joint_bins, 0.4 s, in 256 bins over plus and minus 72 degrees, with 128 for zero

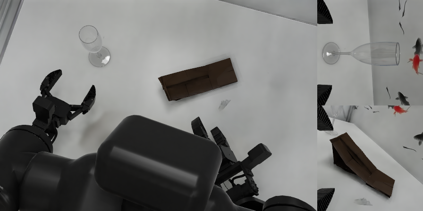R joints 22 -45 51 -104 -78 -25 3, 254 -90 102, 73 54 -42, 0 -61 -79, 101. L joints 39 31 -9 -88 23 -31 1, 285 310 106, 93 -16 -33, -17 -99 0, 105. Camera 59 -5 1301, 17 5 -98, 27 -96 0

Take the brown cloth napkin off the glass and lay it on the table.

128 128 128 128 128 128 127 254 128 128 128 128 128 128 128 253
